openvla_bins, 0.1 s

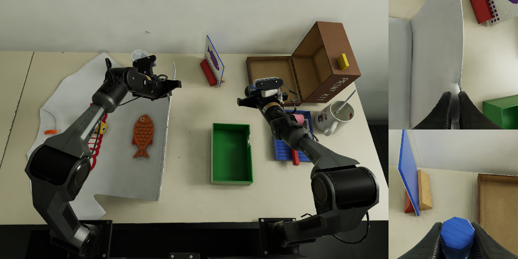R 210 -142 855, -17 -61 77, 98 -13 12, 28. L -89 -123 818, 40 2 92, 91 -12 -40, 9. Camera 874, 3 -39 -92

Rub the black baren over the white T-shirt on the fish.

134 126 130 128 129 131 29 133 129 130 128 127 128 0
